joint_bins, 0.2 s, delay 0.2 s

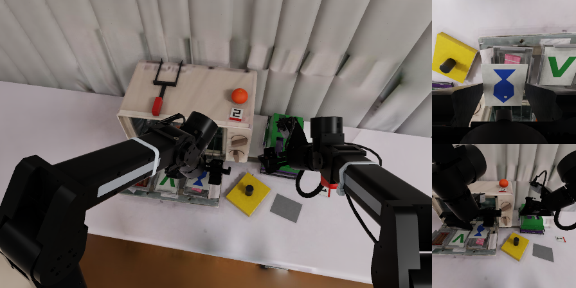R joints 7 111 70 -15 -31 -6, 441 -94 133, 39 56 -73, -47 80 36, 71. L joints -26 107 72 -38 -2 -20, 368 86 121, 25 -11 -96, 7 99 -9, 59. Camera 47 -2 793, 53 8 -84, 14 -99 0

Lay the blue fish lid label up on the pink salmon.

131 133 132 112 142 102 217 128 128 126 131 128 128 164
